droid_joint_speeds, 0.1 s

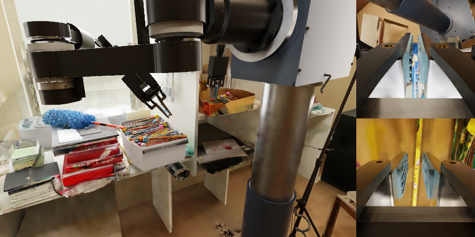R joints 5 68 -73 87 89 58, 481 -174 276, 15 -1 -99, -12 -99 -1, 17. L joints 5 47 -70 53 -101 -6, 326 214 283, -50 -44 -75, 23 77 -60, 5. Camera -302 599 517, 78 -54 -33, -57 -82 0

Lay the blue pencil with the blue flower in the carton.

[0.00, 0.00, 0.00, 0.00, 0.00, 0.00, 0.77, 0.07, -0.29, -0.13, -0.35, -0.23, 0.41, 1.00]
